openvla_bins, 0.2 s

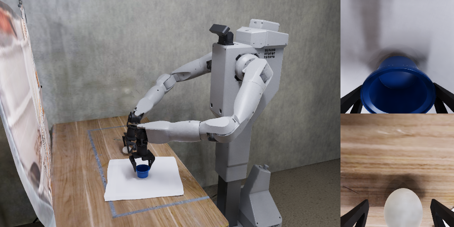R -269 224 1946, -23 94 26, 36 33 -87, 75. L -152 298 1674, -1 94 34, 91 -13 38, 81. Base. Head 0 50. Camera 904, 0 -94 -34

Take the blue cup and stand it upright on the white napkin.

128 128 128 128 128 128 215 128 128 128 128 128 128 199 128 128 128 128 128
